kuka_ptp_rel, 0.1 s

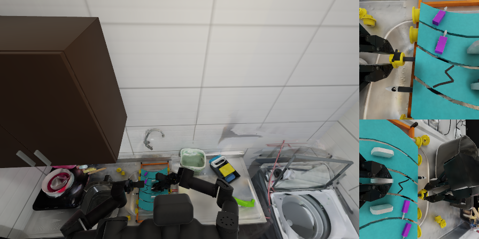R joints -54 -23 80 -91 -29 32 34, 377 148 83, -6 70 -71, 100 8 0, 8. L joints -10 60 -38 -118 -30 47 -54, 413 326 41, 34 2 -94, -94 -8 -34, 20. Camera -107 -14 1352, 70 -3 -72, -1 -100 3

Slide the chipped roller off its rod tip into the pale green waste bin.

R: GRIP(0.0)
L: PTP_REL {A1 0.38, A2 0.43, A3 0.54, A4 0.38, A5 0.28, A6 -0.46, A7 0.16}
L: GRIP(0.0)
